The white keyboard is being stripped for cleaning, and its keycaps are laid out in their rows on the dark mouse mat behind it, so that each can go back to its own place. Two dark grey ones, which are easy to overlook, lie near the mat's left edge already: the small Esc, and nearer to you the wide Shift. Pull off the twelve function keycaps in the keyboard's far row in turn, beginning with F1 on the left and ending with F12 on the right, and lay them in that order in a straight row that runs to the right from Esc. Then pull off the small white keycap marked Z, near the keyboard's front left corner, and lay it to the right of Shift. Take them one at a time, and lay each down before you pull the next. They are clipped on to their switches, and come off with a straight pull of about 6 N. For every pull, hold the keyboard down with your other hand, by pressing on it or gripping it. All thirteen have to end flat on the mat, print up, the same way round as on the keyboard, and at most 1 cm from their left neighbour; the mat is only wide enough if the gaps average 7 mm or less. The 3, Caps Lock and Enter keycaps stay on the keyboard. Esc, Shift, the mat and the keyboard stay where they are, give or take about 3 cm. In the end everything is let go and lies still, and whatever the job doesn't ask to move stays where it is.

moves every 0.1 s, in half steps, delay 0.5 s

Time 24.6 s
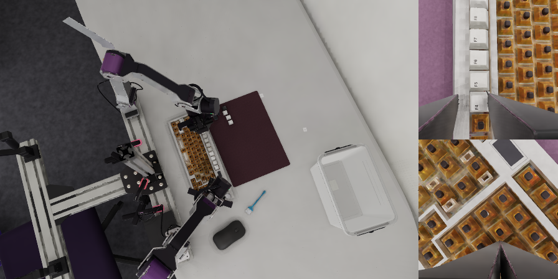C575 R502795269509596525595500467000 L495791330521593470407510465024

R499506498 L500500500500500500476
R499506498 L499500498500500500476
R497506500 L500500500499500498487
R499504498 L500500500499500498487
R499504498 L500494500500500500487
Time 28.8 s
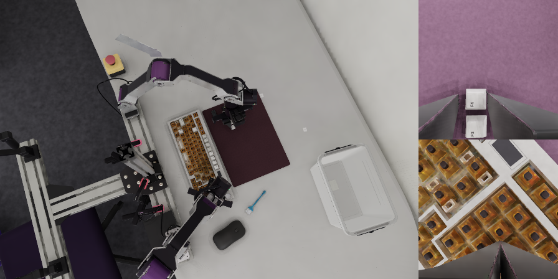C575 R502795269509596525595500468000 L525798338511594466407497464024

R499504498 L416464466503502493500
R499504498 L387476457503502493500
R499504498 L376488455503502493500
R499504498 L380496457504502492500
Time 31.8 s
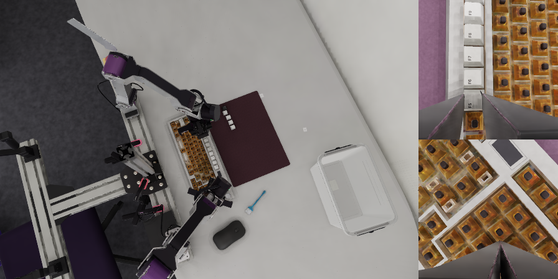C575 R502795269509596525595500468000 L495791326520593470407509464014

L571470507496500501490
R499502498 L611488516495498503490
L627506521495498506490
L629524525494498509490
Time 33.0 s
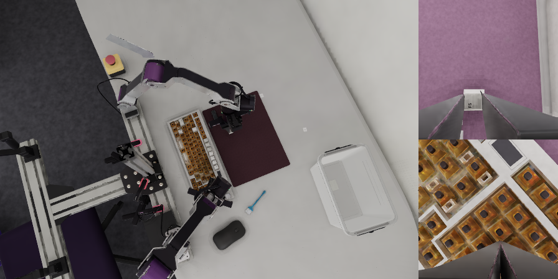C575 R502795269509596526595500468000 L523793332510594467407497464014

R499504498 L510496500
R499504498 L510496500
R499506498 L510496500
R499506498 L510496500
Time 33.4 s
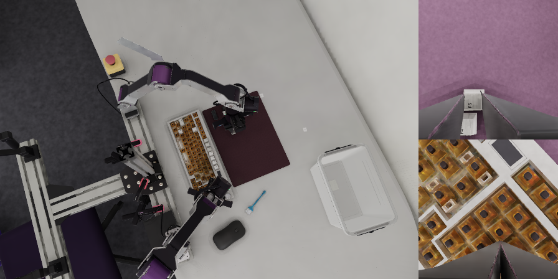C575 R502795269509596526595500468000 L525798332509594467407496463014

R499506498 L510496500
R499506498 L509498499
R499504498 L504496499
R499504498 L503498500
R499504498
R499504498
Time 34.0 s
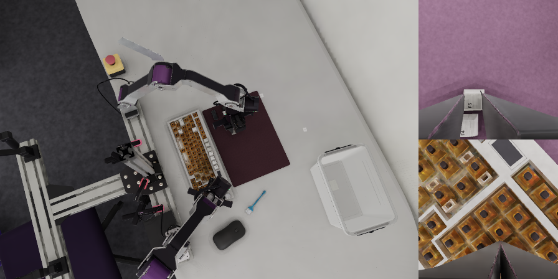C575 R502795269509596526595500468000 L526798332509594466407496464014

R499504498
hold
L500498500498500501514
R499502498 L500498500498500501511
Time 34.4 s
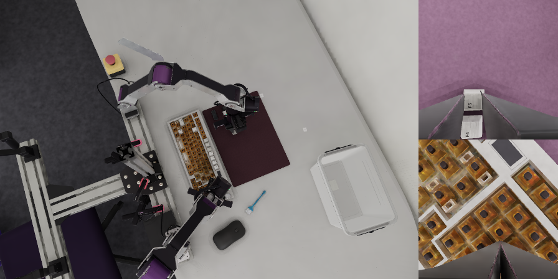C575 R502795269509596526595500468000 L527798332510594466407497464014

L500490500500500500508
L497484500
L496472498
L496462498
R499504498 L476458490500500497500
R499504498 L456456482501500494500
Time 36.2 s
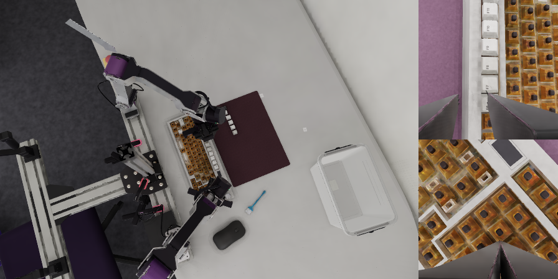C575 R502795269509596526595500468000 L499786321522593469407510463024

R499504498 L485512503
L486510505
R499502498 L486510505
L486510505
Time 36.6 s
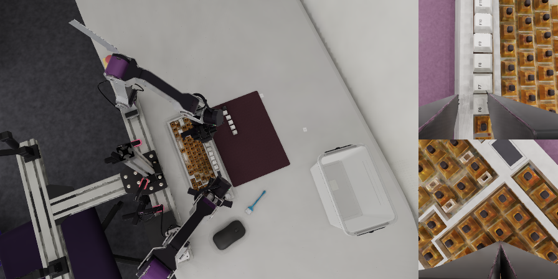C575 R502795269509596526595500468000 L499789321522592469407510464024

L490508502
L494506502
hold
R499504498
R499504498
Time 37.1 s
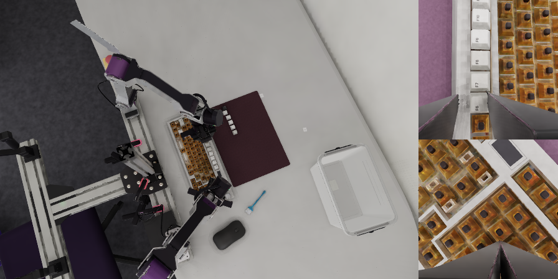C575 R502795269509596526595500468000 L498790321522593469407510464024

R499504498 L499500498500500500477
R499504498 L499500498500500500477
R499506498 L500498500500500500487
R499506498 L500498500500500500487
R499506498 L500494500500500500487
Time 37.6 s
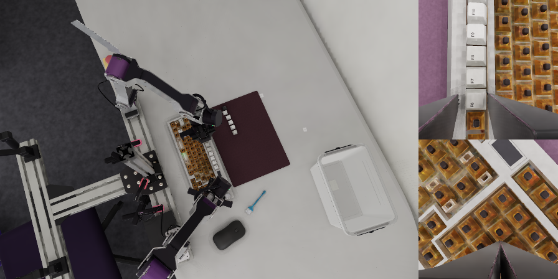C575 R502795269509596526595500468000 L497791322521593470407509464024

R499506498 L499488498
R499504498 L502476499
R499504498 L502464499
R499504498 L529464504500500503490
R499504498 L569470505496500501490
R499504498 L610488511493500505490
L626508520494498509490
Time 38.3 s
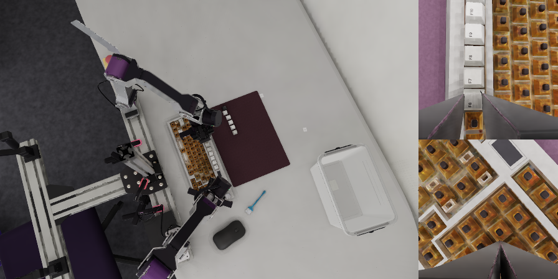C575 R502795269509596526595500468000 L496791322521593470407509464014

L630526522496496508490
R499502498 L621536520496498508490
L592536514496500508490
L568534511
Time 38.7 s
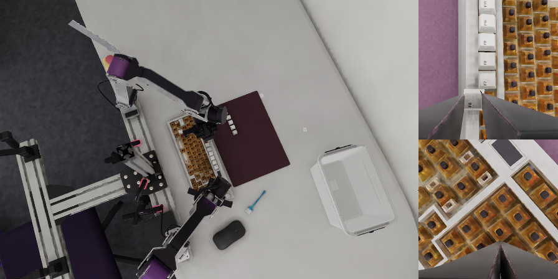C575 R502795269509596526595500468000 L502787323517594469407505464014

L537528504
L520522501
R499504498 L512512499
R499504498 L512504499
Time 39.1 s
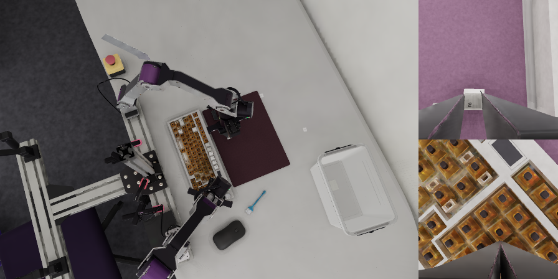C575 R502795269509596526595500468000 L522791326511594467407498464014

R499504498 L509498499
R499504498 L509496499
R499504498 L509496499
R499504498 L507496500
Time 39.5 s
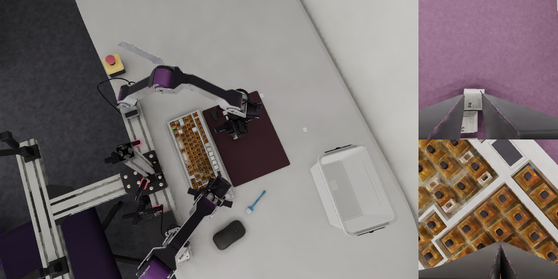C575 R502795269509596526595500468000 L528797327509594467407496463014

R499506498 L507496500
R499506498 L507496500
R499506498 L507496500
R499504498 L507498500
R499504498 L504498499
R499504498 L503498500
R499504498
R499504498
R499504498
R499504498
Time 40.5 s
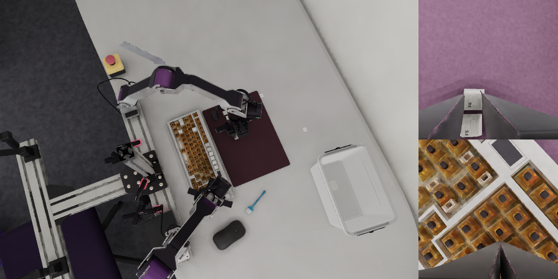C575 R502795269509596526595500468000 L529798327510594466407497464014

L500498500501500502514
L500498500501500502511
R499502498 L500490500500500500508
L497484500
L496472498
L496464498
L476458490500500497500
R499504498 L454456483501500494500
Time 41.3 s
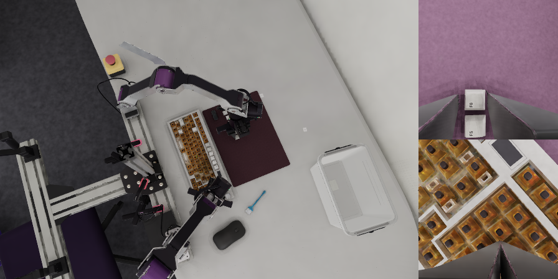C575 R502795269509596526595500468000 L529797327510593466407497464024

R499504498 L415464472504500492500
R499504498 L386476465507500493500
R499504498 L372486463505502494500
R499504498 L376494465504504492500
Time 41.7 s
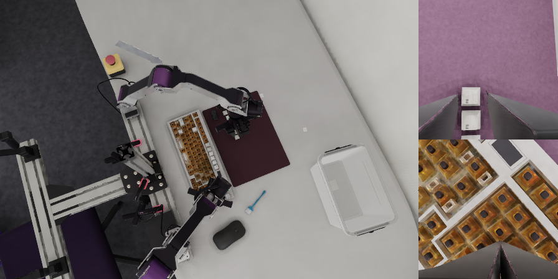C575 R502795269509596526595500468000 L528794327510594466407496464024

R499504498 L402510478504502495500
R499504498 L424520485503502498500
R499506498 L455528495
R499506498 L473534499
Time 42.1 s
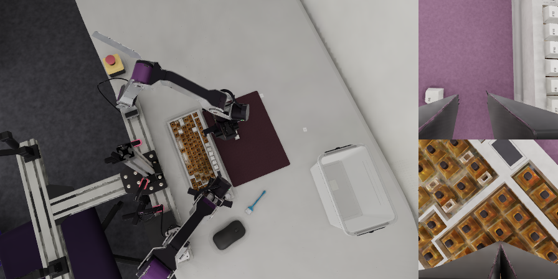C575 R502795269509596526595500468000 L515786322517593468407504462024

R499506498 L486530505
R499506498 L487528506
R499504498 L486520505
R499504498 L486516505
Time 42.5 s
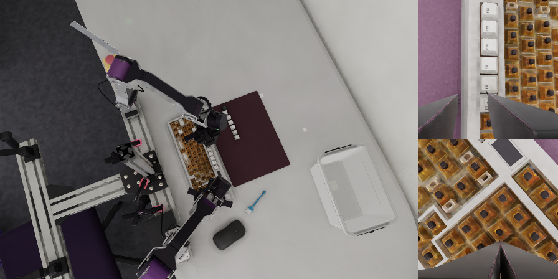C575 R502795269509596526595500468000 L501786317522593469407510463024

R499504498 L487512506
R499504498 L486512505
L486512505
L487512506
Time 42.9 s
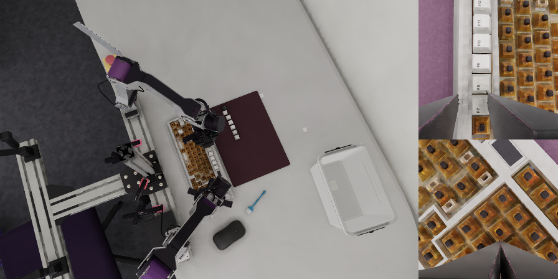C575 R502795269509596526595500468000 L500789316522592469407510464024

R499502498 L491508504
L494504502
hold
hold
hold
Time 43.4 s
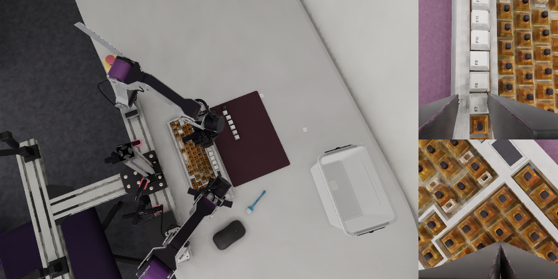C575 R502795269509596526595500468000 L499790317522593469407510464024

R499504498
R499504498 L500500500500500500477
R499504498 L500500500500500500477
R499504498 L502498499500500500487
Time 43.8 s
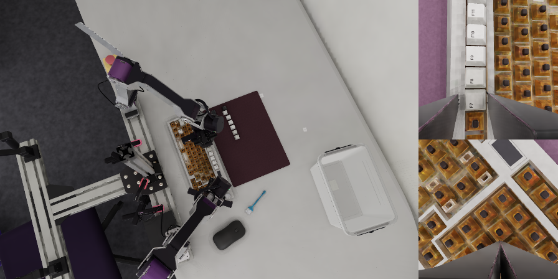C575 R502795269509596526595500468000 L498791317521593470407509464024

R499506498 L502498499500500500487
R499506498 L502492499500500500487
R499506498 L502486499
R499504498 L502476499
R499504498 L500466500
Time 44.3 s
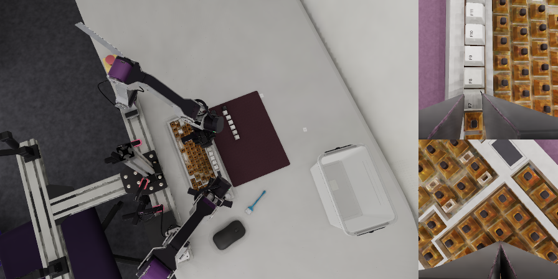C575 R502795269509596526595500468000 L498791317521593470407509464014

R499504498 L529466504500500503490
R499504498 L571470504496500501490
L612490510493498505490
R499504498 L630508515494498509490
L631526516496498508490
R499502498 L623536516496498508490
L593538511496498508490
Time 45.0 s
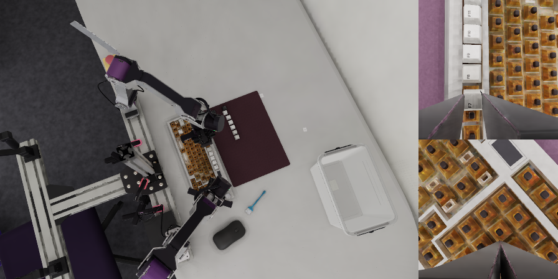C575 R502795269509596526595500468000 L499787318518594471407506464014

L569536508
L537530504
L522522500
L513512498
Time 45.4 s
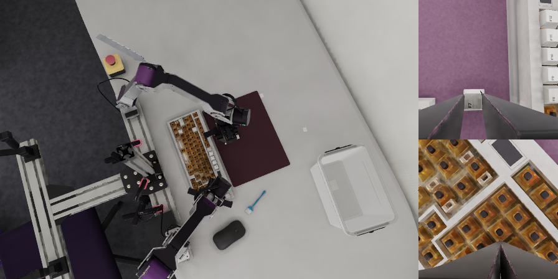C575 R502795269509596526595500468000 L520789320512594468407500464014

R499504498 L513504498
R499504498 L512498499
R499504498 L512498499
R499504498 L512498499
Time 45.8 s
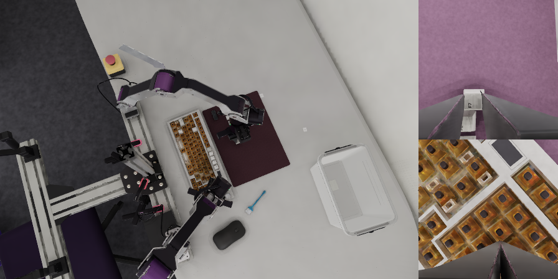C575 R502795269509596526595500468000 L529797322509594467407496463014

R499504498 L512498499
R499504498 L510498500
R499506498 L510498500
R499506498 L507498500
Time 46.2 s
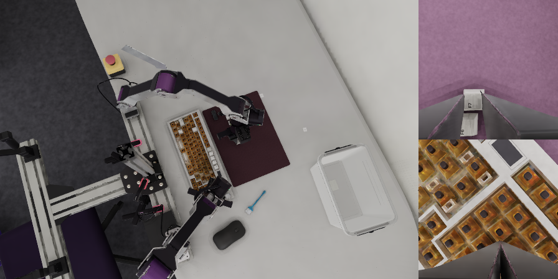C575 R502795269509596526595500468000 L530798322509594467407496463014

R499506498 L504498499
R499506498
R499504498
R499504498
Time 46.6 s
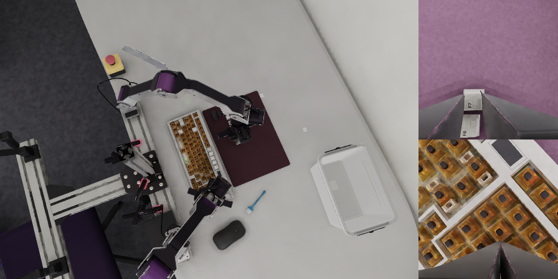C575 R502795269509596526595500468000 L530798322509594466407496463014

R499504498
R499504498
R499504498 L500498500500500500514
L500498500500500500511
R499502498 L500490500500500500508
L498480501
L497470500
L496462498
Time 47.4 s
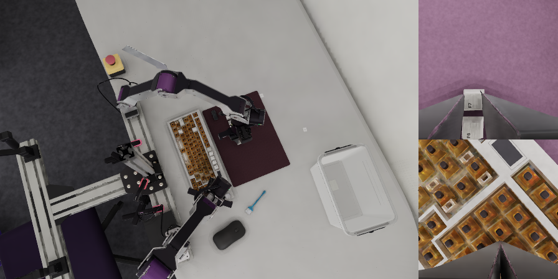C575 R502795269509596526595500468000 L531798322510594466407497463015

L474458491500500497500
L453456484501500494500
R499504498 L411464474503502493500
R499504498 L382474467505502494500
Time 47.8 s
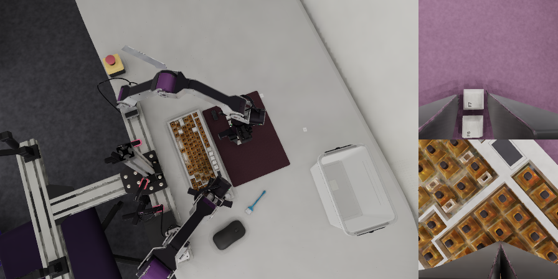C575 R502795269509596526595500468000 L531796322510594466407496463024

R499504498 L370488467505502494500
R499504498 L373494469504502492500
R499504498 L399510480504502495500
R499506498 L420520487
